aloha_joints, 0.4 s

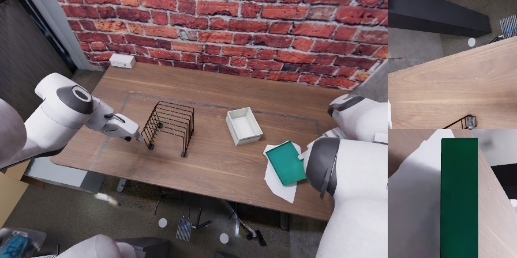R joints 1 50 -33 -94 45 80 145, 501 -385 86, -41 70 -59, -30 51 81, 14. L joints 44 -9 -26 -145 -43 110 -79, 392 266 233, -7 -65 -76, 18 74 -65, 78. Camera 146 4 791, 50 9 -86, 19 -98 0
[0.771, -0.154, -0.459, -2.529, -0.750, 1.923, -1.380, 1.00, 0.019, 0.865, -0.574, -1.634, 0.788, 1.390, 2.531, 0.18]

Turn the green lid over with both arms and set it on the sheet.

[0.778, -0.130, -0.456, -2.505, -0.713, 1.935, -1.382, 1.00, 0.013, 0.879, -0.571, -1.625, 0.796, 1.390, 2.528, 0.12]
